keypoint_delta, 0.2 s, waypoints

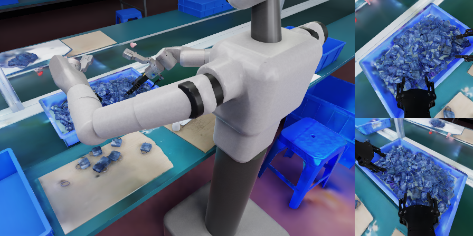R -228 639 970, -71 68 18, 20 -5 98, 70. L -400 633 856, -8 86 51, 100 9 -1, 69. Camera 742, 0 65 76, 100 0 0

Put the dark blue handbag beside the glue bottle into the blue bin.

R501489501499500495499498504 L498499501508500498498501499
